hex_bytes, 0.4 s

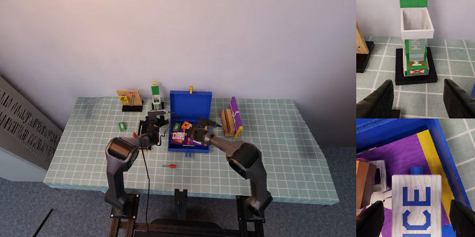R 94 993 468, 14 93 35, 92 0 -38, 65. L -142 962 584, 1 48 88, 100 -3 1, 48. Camera 1053, -2 86 50, 100 2 0

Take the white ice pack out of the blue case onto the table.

7FE7FD8028057FB8086428037FE8047F9807807818
